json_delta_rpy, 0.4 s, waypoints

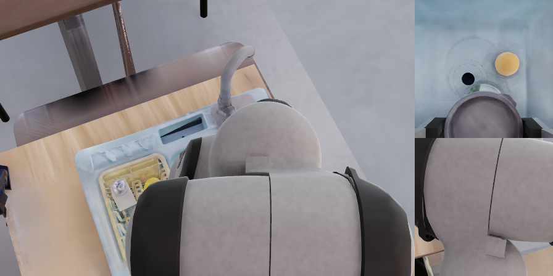R 341 -178 90, 0 0 -100, 0 -100 0, 64. Camera 18 50 1107, 40 -16 -90, -38 -93 0

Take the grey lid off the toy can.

{"arm": {"position": {"x": 4.1, "y": -18.3, "z": 13.8}, "rotation": {"roll": -0.2, "pitch": -0.2, "yaw": -0.1}, "grip": 0.76}}
